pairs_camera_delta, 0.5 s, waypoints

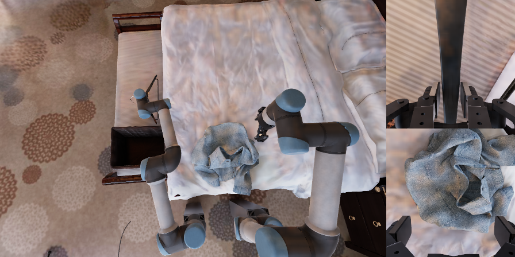R 295 1 791, -1 30 95, -14 94 -30, 85. L -350 -132 1405, 2 34 94, 86 -48 15, 22. Camera 1286, 0 -29 -96

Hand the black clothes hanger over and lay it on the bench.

R: position x=+0 y=+0 z=+0 rotation rx=+0.1 ry=+0.0 rz=+0.0 grip=+1 | L: position x=+2 y=+48 z=+115 rotation rx=-2.0 ry=+1.4 rz=-0.5 grip=-22
